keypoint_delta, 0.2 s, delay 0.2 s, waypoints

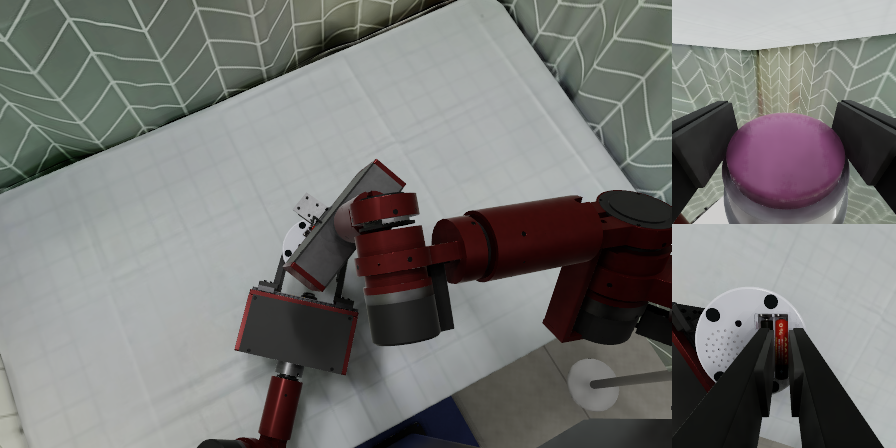R -14 704 227, -20 95 23, 61 -6 79, 10. L -29 762 209, 21 -7 97, -98 0 21, 70. Camera 858, 0 95 32, 100 0 0

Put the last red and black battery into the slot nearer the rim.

R497500502505500502500500495 L500500500539500492460500509
